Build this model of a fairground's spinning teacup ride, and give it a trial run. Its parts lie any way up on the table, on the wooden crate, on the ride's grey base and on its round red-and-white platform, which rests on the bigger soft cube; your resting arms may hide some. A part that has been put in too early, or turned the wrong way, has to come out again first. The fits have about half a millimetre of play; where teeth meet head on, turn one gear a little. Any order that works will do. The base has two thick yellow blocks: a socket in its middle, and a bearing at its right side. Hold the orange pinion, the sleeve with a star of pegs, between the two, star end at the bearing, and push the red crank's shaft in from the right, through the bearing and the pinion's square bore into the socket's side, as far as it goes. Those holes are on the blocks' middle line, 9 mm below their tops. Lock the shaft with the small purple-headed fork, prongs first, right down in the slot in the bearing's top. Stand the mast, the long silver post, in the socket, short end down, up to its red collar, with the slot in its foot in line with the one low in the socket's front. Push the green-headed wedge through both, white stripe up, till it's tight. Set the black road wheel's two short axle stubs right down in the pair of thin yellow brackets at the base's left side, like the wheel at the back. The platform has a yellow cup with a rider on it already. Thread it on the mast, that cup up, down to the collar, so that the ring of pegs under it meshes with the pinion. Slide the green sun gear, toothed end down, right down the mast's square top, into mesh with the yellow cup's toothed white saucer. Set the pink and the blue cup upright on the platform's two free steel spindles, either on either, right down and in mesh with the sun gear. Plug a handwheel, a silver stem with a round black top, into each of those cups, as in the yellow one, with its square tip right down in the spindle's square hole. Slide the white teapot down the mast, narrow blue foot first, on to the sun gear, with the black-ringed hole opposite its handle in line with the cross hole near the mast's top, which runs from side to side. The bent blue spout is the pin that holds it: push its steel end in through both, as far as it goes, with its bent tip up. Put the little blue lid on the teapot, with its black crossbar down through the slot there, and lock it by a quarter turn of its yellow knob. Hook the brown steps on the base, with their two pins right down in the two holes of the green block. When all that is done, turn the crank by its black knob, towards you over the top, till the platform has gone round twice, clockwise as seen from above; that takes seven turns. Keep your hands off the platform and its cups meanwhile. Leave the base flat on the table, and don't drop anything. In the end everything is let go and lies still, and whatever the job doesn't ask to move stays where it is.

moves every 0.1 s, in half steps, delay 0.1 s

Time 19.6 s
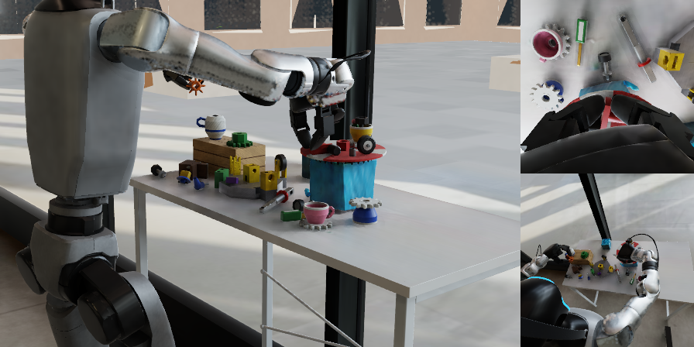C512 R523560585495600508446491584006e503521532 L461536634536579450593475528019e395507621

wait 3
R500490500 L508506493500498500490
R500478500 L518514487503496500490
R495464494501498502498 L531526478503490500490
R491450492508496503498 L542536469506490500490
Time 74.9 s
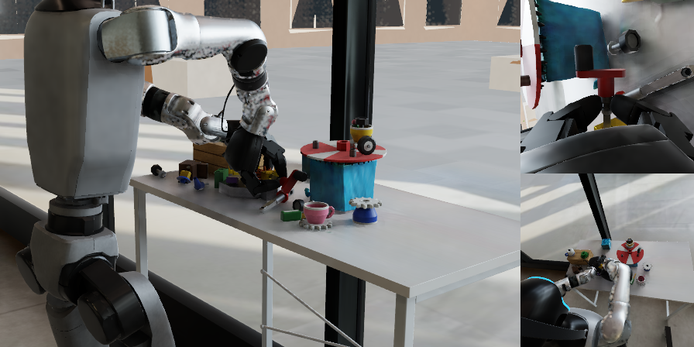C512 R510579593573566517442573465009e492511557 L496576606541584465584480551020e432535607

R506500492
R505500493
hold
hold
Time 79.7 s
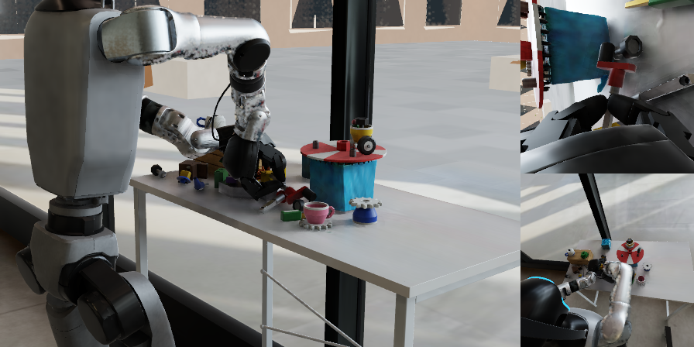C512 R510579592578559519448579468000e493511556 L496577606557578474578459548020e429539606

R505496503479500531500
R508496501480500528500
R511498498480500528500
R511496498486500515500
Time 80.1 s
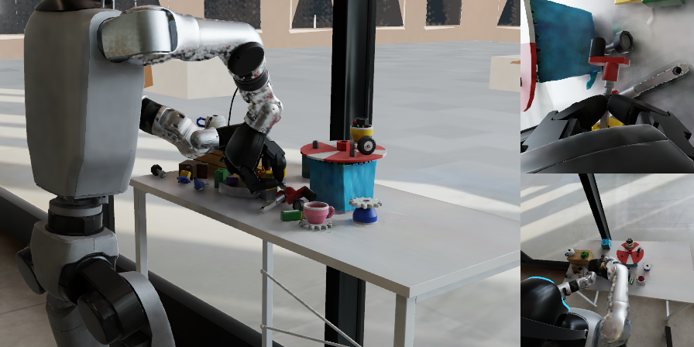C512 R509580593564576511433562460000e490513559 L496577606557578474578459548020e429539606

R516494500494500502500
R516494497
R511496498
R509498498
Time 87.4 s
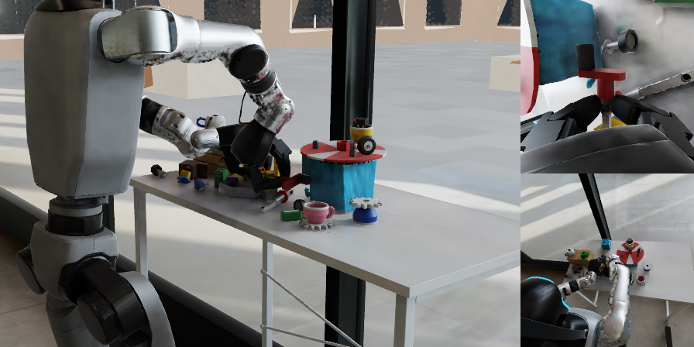C512 R510579593559579519433560456008e491514558 L496577607557578474578459548020e429539606

R492502509
R491500511
R500500500500500500496
hold
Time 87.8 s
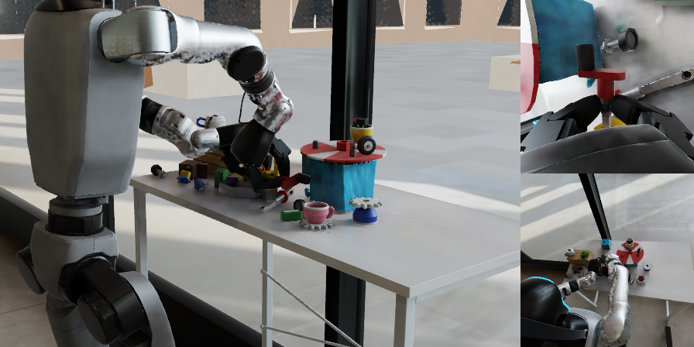C512 R510579594559579517433560456008e490514558 L496577607557578474577459548020e429539606

hold
hold
hold
R498502501504500502496
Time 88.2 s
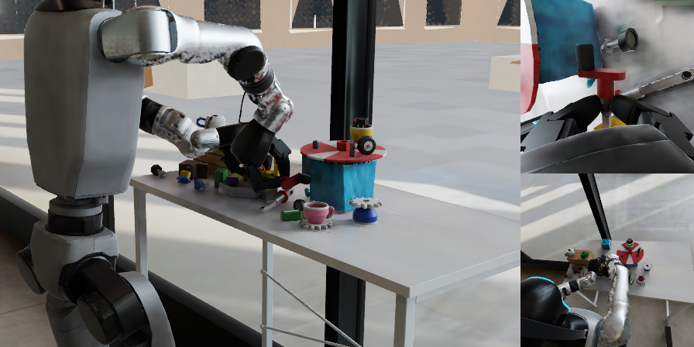C512 R510579594559579518433560456008e491514558 L496577607557578474578459548020e429539606

R498502501505502503496 L500500500
R498502501505502503496
R497502503
R497500503501502504496 L502500499503500495490
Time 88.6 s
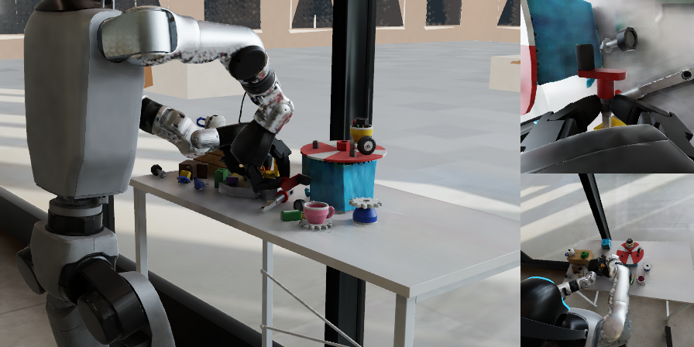C512 R510579594558579519433560457008e491514558 L496577607557578474578459548020e429539606

R495500504498502507496 L500500500506500489490
R495500504500502506496 L500500503505500490490
R497500505
R497500505503500497496 L500500500497500505490
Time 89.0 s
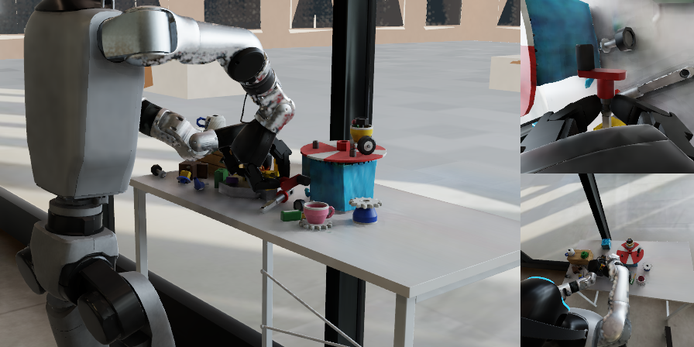C512 R510579594557580517431558457008e491515558 L496577607560576475576455547020e429540605

R497500505508500493496 L500500500493500514490
R494500505508498491496 L500500500490500516490
R494500505508498491496 L500500500490498516490
R495500507508498491496 L500500500489498515490
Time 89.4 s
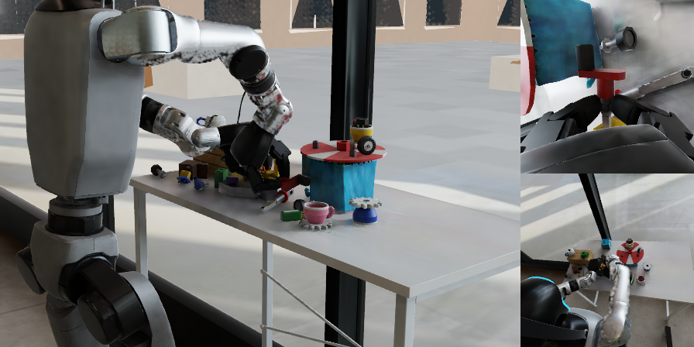C512 R510580594561577520434563459008e492513557 L496577607554579472579462548020e430539606

R494500505508498491496 L500500500489498515490
R494500505504498499496 L500500500495500504490
R494500505500498506496 L500500500503500495490
R494498505496500511496 L502498499508500485490
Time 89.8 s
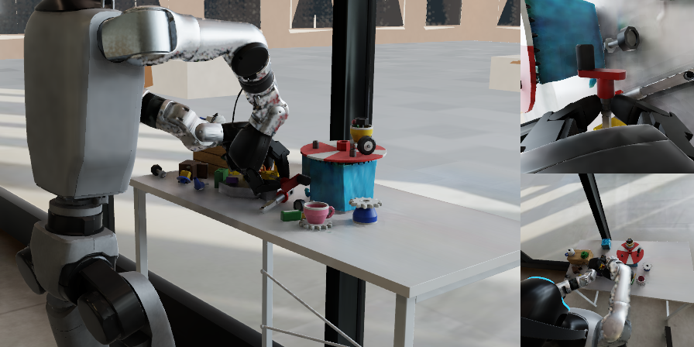C512 R511580594563574521436566461008e492513557 L496577607551581470581468550020e430538606

R495498507496498511496 L500498500511500482490
R495498507498498507496 L500500503509500486490
R495498507 L501500502505500493490
R495500507
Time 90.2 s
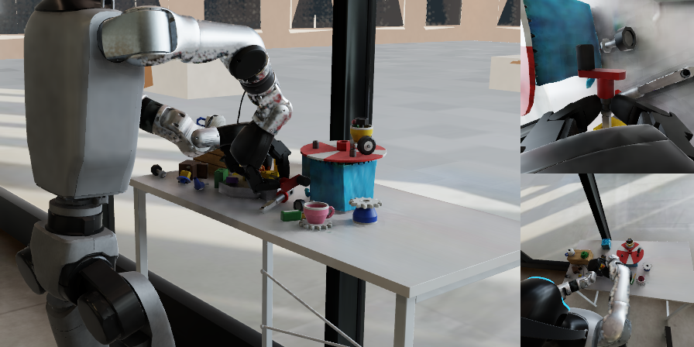C512 R510580594560578518432561459008e491514557 L496577607557578474578460548020e429539606

R495500507
R495500507
R495500507
R497500505
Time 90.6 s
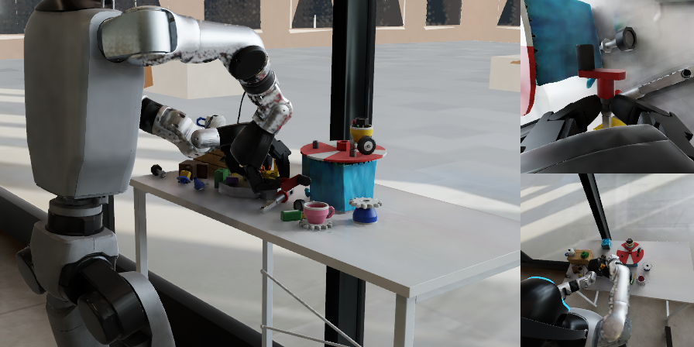C512 R510580594560578518432561459008e491514557 L496577607557578474578459548020e429539605

R497498505
R497498505
R497500505
R498500504 L498500501500500500514
R498498504 L498498501500500500514
R498498504 L499498498500500500512
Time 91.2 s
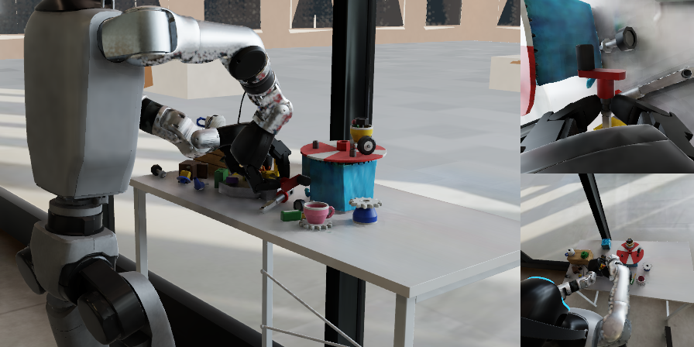C512 R510580594560578518432561459008e491514557 L496577607558578474577459548020e429539605

R497500503 L500498497500500500507
R495500504 L498500501501500502506
R495500504 L498500501500500500505
R495498504 L498500501500500500505
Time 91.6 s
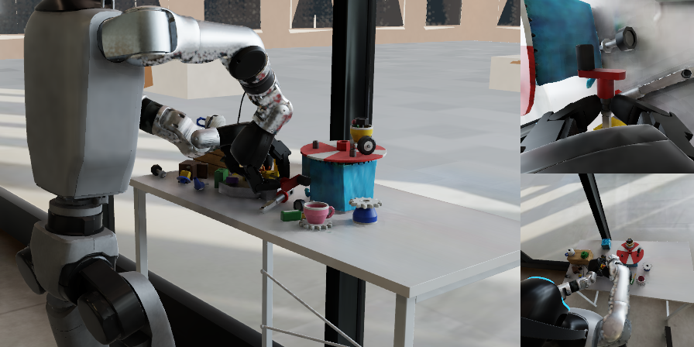C512 R510580594560578518432561459008e491514557 L496577606557577474578459548022e429539605

R495498504 L498500501500500500505
R494500505 L500500503500500500505
R495500504 L498500501500500500505
R497498503 L500500500500500500505
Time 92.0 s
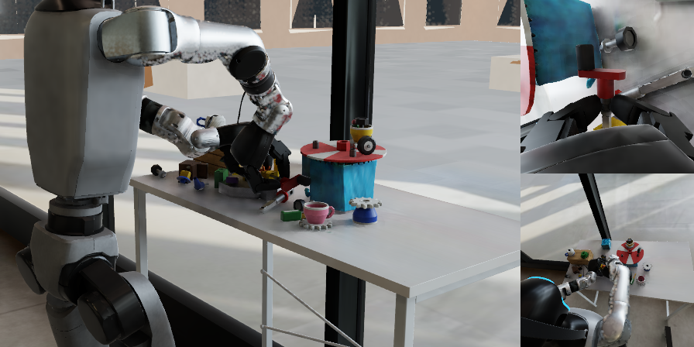C512 R510580594560578519433562459008e491514557 L496577606557577474578459548022e429539605

R500498500 L500500500500500500505
R498500501505498496496 L500500500500500500505
R497498503508498491496 L500500500500500500505
R497498503509500486496
R496500501509500486496
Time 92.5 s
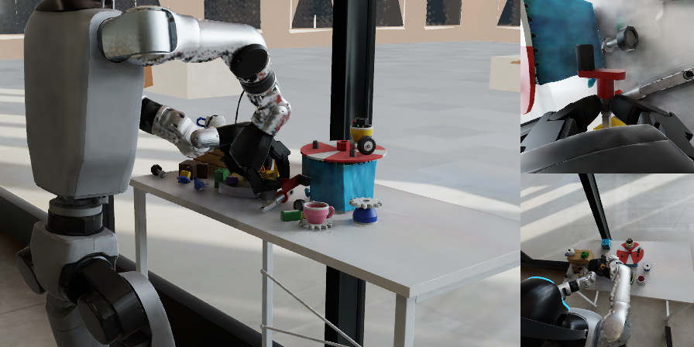C512 R511580594562575521435565460008e492513557 L496577606557577474578459547023e429539605

R496500501509500486496
R497498503509500486496
R496498501509500486496
R496500501509500486496
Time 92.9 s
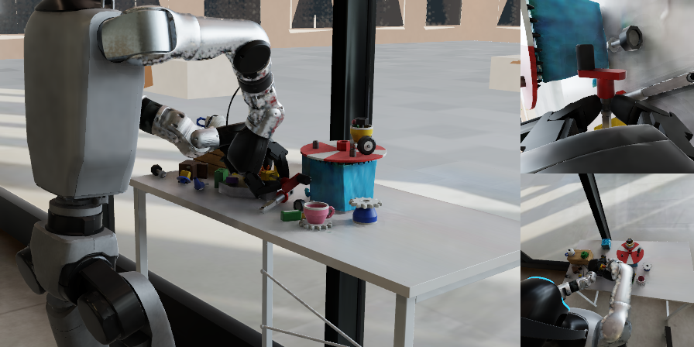C512 R511580594569568525442573464008e493511556 L496577606557578474578459547023e429539605

R494500502502500499496
R496500501494500511496
R497498500490502519496
R498500501490502522496
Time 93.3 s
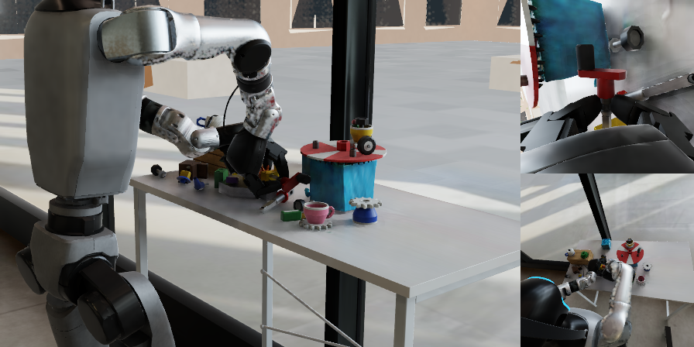C512 R511580594569567525442573464008e493511556 L496577606557578474578459547023e429539605

R498500501489502521496
R498500501489502518496
R498498501492500515496
R498498501492500515496
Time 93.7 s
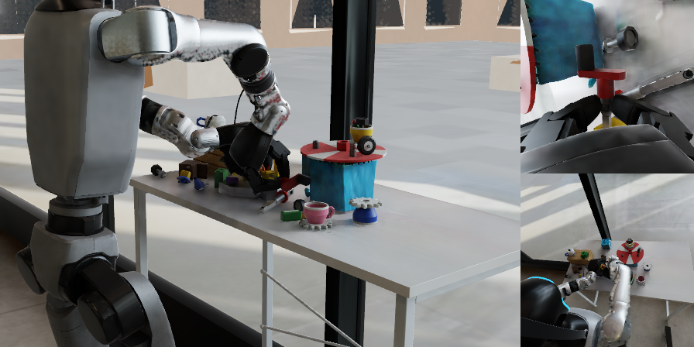C512 R510580594561576520434564460008e492513557 L496577606557578474578459547023e429539605

R500498500492500515496
R501498502493500514496
R500498500494500511496
R501498502495500510496
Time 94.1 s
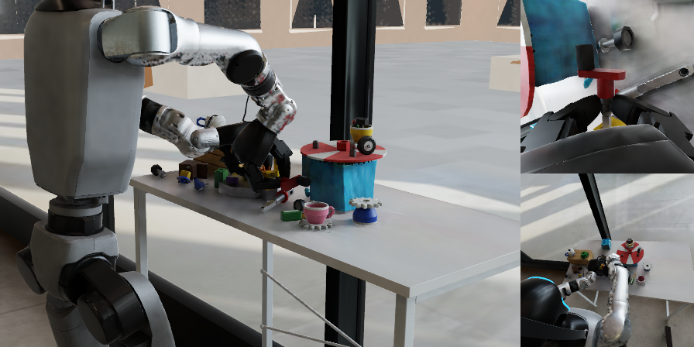C512 R510580594555582516429556457008e490516558 L496577606557578474578459547023e429539605

R501498502498500501496
R501498502503500495496
R497500503506498489496
R496500501508500488496
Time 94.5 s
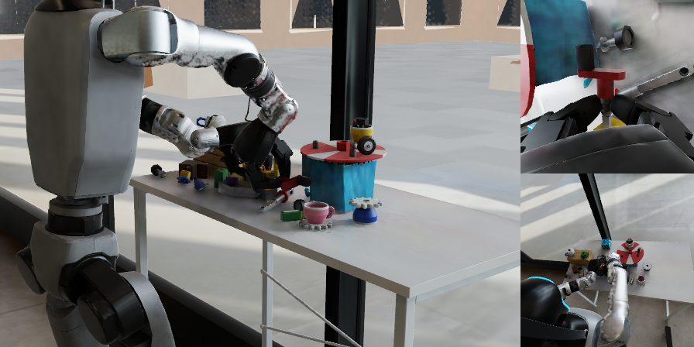C512 R510580594554582516429555456008e489517559 L496577606557578474578459547023e429539605

R496500501508500488496
R496500501508500491496
R496500501505500496496
R496500501
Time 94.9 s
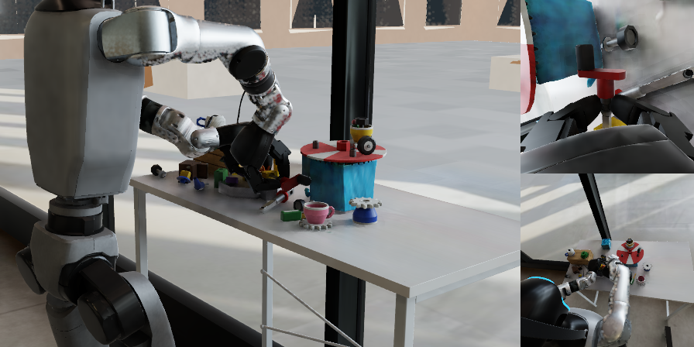C512 R510580594561577520434563459008e491514557 L496577606557578474578459547023e429539605

hold
R496500501
hold
hold
hold
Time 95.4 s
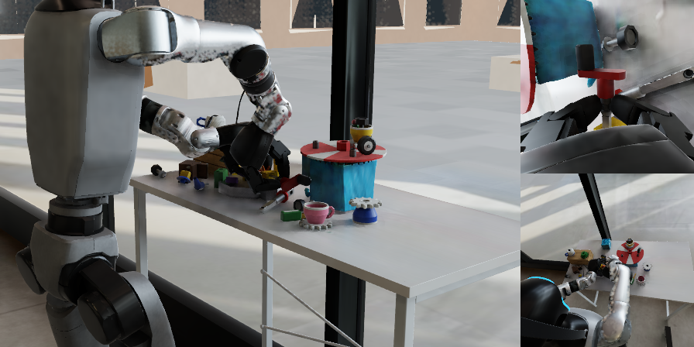C512 R510580594561577520434563459008e492513557 L496577606557578474578459547023e429539605

hold
R499500498 L498502504501496504500
L497502505502494509500
R502500496 L497502508505492512500
R503500495 L495502510505490512500
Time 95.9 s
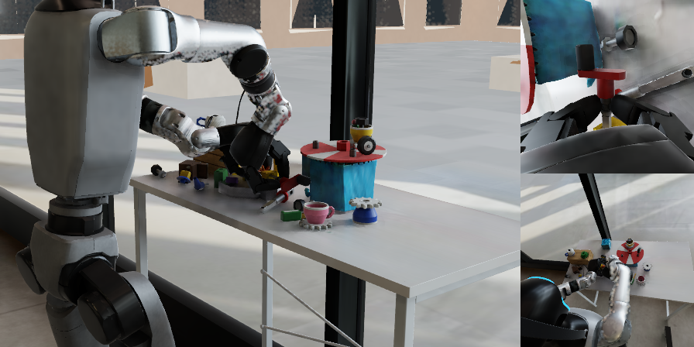C512 R510580594560577520433563459008e492513557 L496577607556579475578460549023e429539605

R503500495 L495502510506490513500
R503500495 L495502510506490513500
R503500495 L497502508504494510500
R505500496
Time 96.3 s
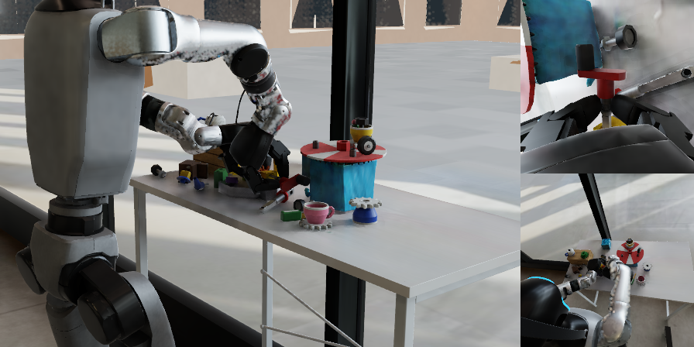C512 R510580594560577521433563459008e492513557 L495577608551584481578464552023e431539605

R505500496 L500498500501500502474
R505500496 L500498500501500502474
R505500496 L502498499500500500484
R505500496 L502498499500502500485
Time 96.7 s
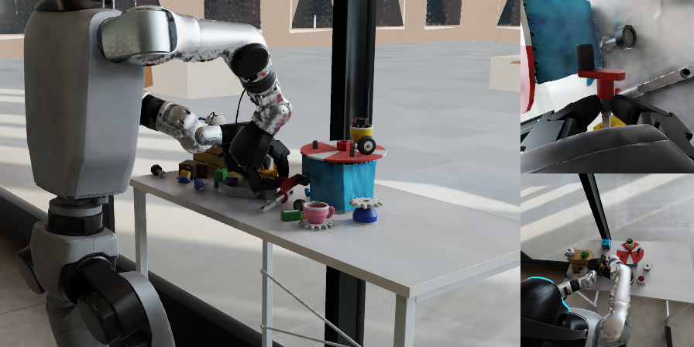C512 R510579594559578521433562459008e492513557 L495577608550585482578465553019e431539605

R505500496 L502498499500502500485
R505500496
R503500497
R503500497
